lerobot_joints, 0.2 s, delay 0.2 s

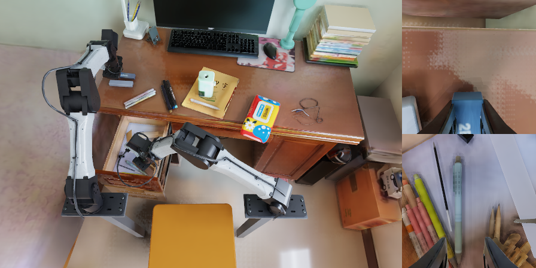R joints 65 163 110 -9 -4 10, 234 222 -179, 14 45 -88, 84 -52 -13, 32. L joints 0 147 129 -49 -12 -83, 586 346 21, 38 21 -90, 92 -12 36, 22. Camera -190 -44 824, 50 -1 -87, 1 -100 1
{"right_j1.pos": 65.3, "right_j2.pos": 163.1, "right_j3.pos": 110.0, "right_j4.pos": -9.3, "right_j5.pos": -3.6, "right_j6.pos": 10.0, "right_grip.pos": 32, "left_j1.pos": 0.3, "left_j2.pos": 147.0, "left_j3.pos": 128.9, "left_j4.pos": -48.9, "left_j5.pos": -12.0, "left_j6.pos": -82.9, "left_grip.pos": 22}

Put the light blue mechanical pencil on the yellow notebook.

{"right_j1.pos": 65.7, "right_j2.pos": 172.5, "right_j3.pos": 123.6, "right_j4.pos": -12.8, "right_j5.pos": -6.7, "right_j6.pos": 12.0, "right_grip.pos": 15, "left_j1.pos": 0.3, "left_j2.pos": 146.9, "left_j3.pos": 129.5, "left_j4.pos": -49.5, "left_j5.pos": -12.0, "left_j6.pos": -83.0, "left_grip.pos": 33}
